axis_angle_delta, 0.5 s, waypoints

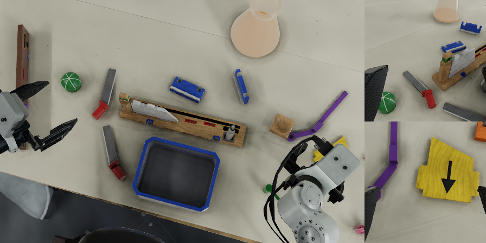R 304 -266 54, 64 -33 -70, -55 -83 -10, 83. L 279 211 168, 73 -61 -32, -64 -77 1, 79. Camera 102 -44 918, 25 6 -97, 22 -98 0

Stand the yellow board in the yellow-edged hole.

right position: -0.5 -1.5 -1.8; rotation: -0.40 0.44 -0.81 10.4; gripper: 8.3
left position: 0.0 0.0 0.0; rotation: 0.21 -0.92 -0.33 0.1; gripper: 8.0
